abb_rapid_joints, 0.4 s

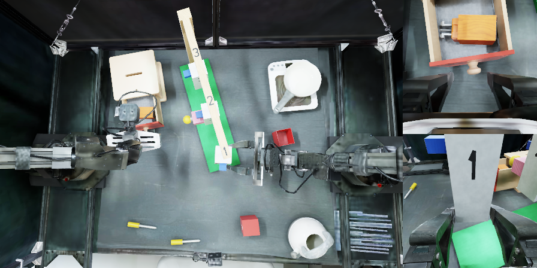R joints -3 7 59 1 -59 0, 18 -33 136, 5 99 -13, 100 -6 -1, 44. L joints 2 -12 46 28 61 -106, 90 237 86, 41 6 -91, 4 -100 -4, 48. Camera 3 2 851, 11 5 -99, 1 -100 -5
T_ROB_R: MoveAbsJ [-2.6,6.9,58.5,1.5,-59.3,0.1], vmax, fine, tool0;
T_ROB_R: g_MoveTo 44.1;
T_ROB_L: MoveAbsJ [1.8,-12.1,45.5,28.4,60.7,-106.0], vmax, fine, tool0;
T_ROB_L: g_MoveTo 48.3;

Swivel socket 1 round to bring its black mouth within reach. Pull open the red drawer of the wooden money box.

T_ROB_R: MoveAbsJ [-22.4,10.0,53.2,-43.1,-63.1,18.5], vmax, fine, tool0;
T_ROB_R: g_MoveTo 33.5;
T_ROB_L: MoveAbsJ [3.0,-20.8,44.0,25.4,62.2,-83.0], vmax, fine, tool0;
T_ROB_L: g_MoveTo 48.4;
